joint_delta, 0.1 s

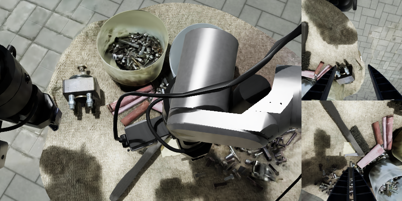R joints -110 -45 89 -111 84 -71 58, 321 -26 114, 7 4 -100, 85 52 8, 5. L joints -104 94 -92 -132 -77 -74 31, 273 250 144, 0 0 -100, -1 100 0, 69. Camera 134 -5 767, 34 8 -94, 22 -98 0

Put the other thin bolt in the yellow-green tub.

R484532484576481483448495 L500500500500500500500501
